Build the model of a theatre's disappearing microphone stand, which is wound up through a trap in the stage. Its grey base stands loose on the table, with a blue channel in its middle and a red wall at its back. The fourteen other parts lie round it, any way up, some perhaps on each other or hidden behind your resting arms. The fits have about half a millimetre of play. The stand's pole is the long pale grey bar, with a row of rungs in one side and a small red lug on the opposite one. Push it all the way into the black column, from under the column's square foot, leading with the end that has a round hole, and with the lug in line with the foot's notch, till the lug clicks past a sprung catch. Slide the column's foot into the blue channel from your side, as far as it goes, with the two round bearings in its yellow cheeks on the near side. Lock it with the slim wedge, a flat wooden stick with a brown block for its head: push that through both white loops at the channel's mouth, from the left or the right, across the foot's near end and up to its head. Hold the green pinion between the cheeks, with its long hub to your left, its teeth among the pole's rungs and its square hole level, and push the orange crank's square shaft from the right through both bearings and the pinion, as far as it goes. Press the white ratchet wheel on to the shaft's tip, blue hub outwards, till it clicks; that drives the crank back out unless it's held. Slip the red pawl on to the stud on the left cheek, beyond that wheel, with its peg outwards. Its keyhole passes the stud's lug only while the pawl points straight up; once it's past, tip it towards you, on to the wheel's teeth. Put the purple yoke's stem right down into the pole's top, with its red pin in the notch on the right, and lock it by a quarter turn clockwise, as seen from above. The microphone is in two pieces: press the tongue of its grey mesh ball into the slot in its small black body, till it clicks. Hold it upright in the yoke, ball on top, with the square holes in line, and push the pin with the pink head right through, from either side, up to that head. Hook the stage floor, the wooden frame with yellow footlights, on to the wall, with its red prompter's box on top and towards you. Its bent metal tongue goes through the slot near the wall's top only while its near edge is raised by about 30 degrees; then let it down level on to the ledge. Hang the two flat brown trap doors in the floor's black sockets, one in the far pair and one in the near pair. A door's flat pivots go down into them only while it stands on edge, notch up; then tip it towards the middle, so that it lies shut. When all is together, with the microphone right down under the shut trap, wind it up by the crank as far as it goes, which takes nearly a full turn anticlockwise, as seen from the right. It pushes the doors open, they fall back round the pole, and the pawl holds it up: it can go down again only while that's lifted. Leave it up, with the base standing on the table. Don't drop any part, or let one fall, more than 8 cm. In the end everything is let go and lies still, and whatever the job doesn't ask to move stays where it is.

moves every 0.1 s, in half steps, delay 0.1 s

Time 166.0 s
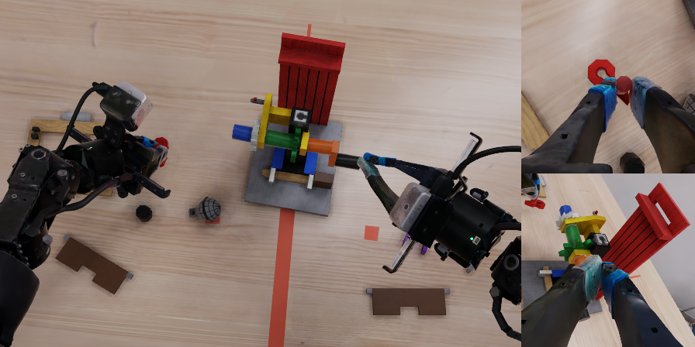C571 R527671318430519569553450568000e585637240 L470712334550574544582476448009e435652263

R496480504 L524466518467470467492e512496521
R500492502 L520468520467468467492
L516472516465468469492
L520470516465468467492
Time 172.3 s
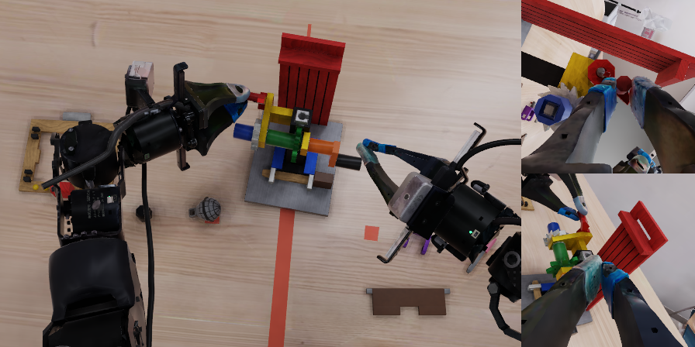C571 R526668318431517570555450567000e586637240 L498686342584522550507405530009e463660265

L496504496519498494492e510500501
L496504498e510498503
hold
hold
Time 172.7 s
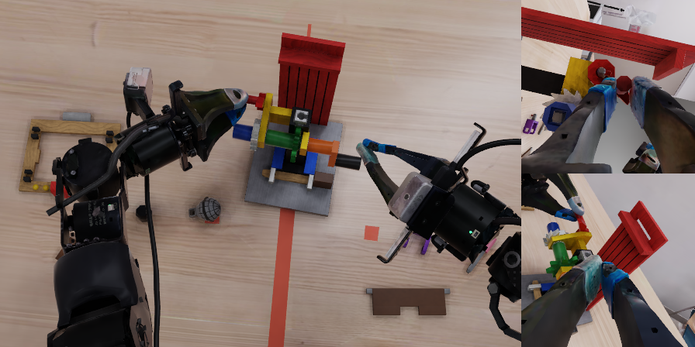C571 R526668318431517570555450567000e586637240 L497687341584515553504402521009e464660265

L500502500500500500514
L500502500500500500509
L500502500500500500506
hold
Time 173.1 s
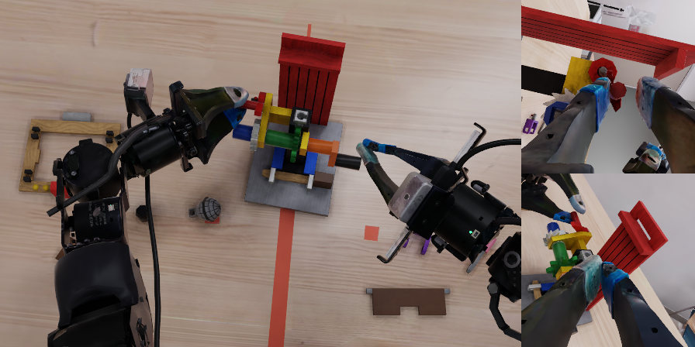C571 R526668318431517570555450567000e586637240 L497687341584515553503402522018e464660265

hold
hold
L487498493
L478496486
L475496487
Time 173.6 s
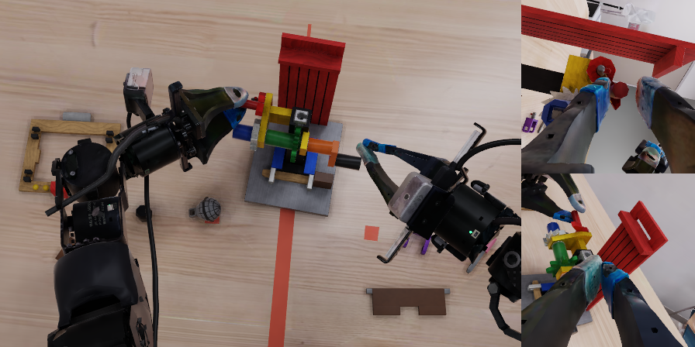C571 R526668318431517570555450567000e586637240 L496686340584514552503402521018e464660264

L481500492
L483498494
L485498491
L483500492
